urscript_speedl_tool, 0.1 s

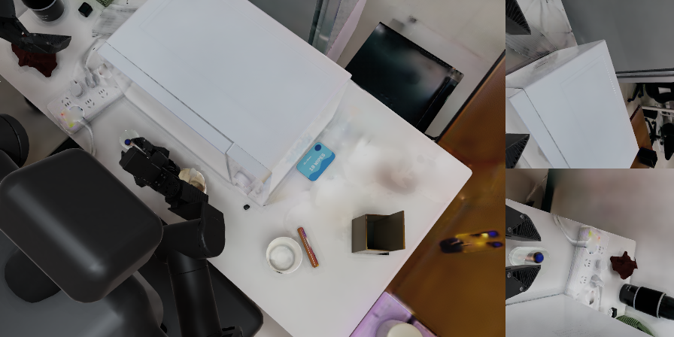R -281 1028 328, -62 54 57, 60 -14 79, 31. L -347 776 509, 76 60 26, 33 -2 -94, 108. Camera 1124, 0 97 26, 100 0 0

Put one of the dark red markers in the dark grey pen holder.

speedl(in_tool([-0.008, 0.009, 0.050, 0.00, -0.03, -0.04]), a=5) # right
rq_move(185) # right
speedl(in_tool([0.000, 0.000, 0.000, 0.00, 0.00, 0.00]), a=5) # left
rq_move(0) # left
